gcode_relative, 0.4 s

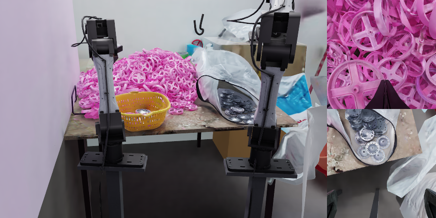R 274 -280 306, 44 -1 -90, -1 -100 1, 98. L 523 345 160, 51 -15 -85, -42 -90 -10, 1. Camera -869 18 554, 92 6 -38, 6 -100 1

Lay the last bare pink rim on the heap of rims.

T1 G91 G1 X0.0 Y0.0 Z0.0 A0.0 B0.0 C0.0 S98.1
T2 G91 G1 X9.6 Y15.8 Z-29.5 A0.3 B-1.0 C0.5 S0.0
